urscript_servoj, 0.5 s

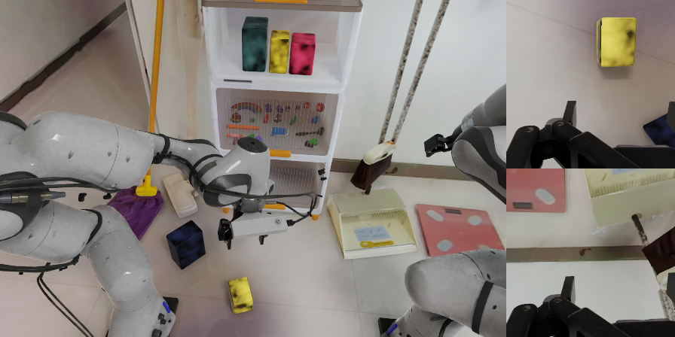R joints 15 -67 -19 -160 -23 123 8, 350 -432 408, 50 1 -87, -1 100 0, 89. L joints -48 -33 -15 -161 -12 124 -72, 143 102 205, -7 5 -100, -31 95 7, 89. Camera -424 30 1002, 74 7 -66, 9 -100 1
servoj([0.2651, -1.1762, -0.3345, -2.7904, -0.3941, 2.1511, 0.1430]) # right
rq_move(1) # right
servoj([-0.8344, -0.5703, -0.2573, -2.8186, -0.2092, 2.1691, -1.2640]) # left
rq_move(0) # left

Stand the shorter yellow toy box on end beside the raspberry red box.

rq_move(0) # right
servoj([-0.9108, -0.5200, -0.1842, -2.9807, -0.4607, 2.3461, -1.0832]) # left
rq_move(1) # left
